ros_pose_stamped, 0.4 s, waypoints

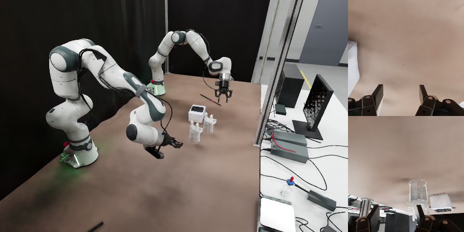R 535 -345 156, 34 73 -59, -91 42 0, 62. L 688 310 134, 12 -47 -87, 95 31 -4, 62. Camera 838 -1166 854, -31 80 -52, 93 37 0
right_pose: {position: {x: 0.5350, y: -0.3454, z: 0.1556}, orientation: {x: -0.481, y: 0.752, z: 0.242, w: 0.381}}
right_gripper: {position: 0.0617}
left_pose: {position: {x: 0.6881, y: 0.3099, z: 0.1337}, orientation: {x: 0.564, y: 0.787, z: -0.161, w: 0.192}}
left_gripper: {position: 0.0619}

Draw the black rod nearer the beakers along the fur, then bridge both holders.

right_pose: {position: {x: 0.4981, y: -0.4844, z: 0.1408}, orientation: {x: -0.505, y: 0.796, z: 0.180, w: 0.280}}
right_gripper: {position: 0.0623}
left_pose: {position: {x: 0.6701, y: 0.4470, z: 0.1075}, orientation: {x: 0.381, y: 0.922, z: -0.027, w: 0.058}}
